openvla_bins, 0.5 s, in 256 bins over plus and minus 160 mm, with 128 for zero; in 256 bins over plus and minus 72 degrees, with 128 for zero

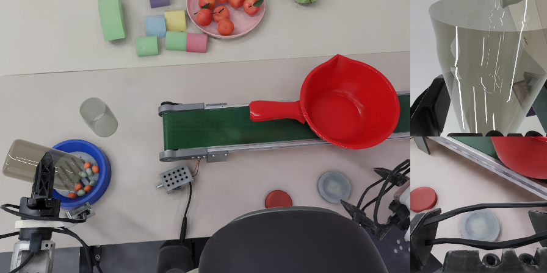R 289 99 638, -59 -43 68, 73 -65 23, 85. L -280 46 605, -1 -95 30, -48 27 84, 64. Camera 730, 0 -32 -95

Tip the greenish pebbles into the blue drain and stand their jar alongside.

128 128 128 128 128 128 255 150 143 132 122 188 106 68
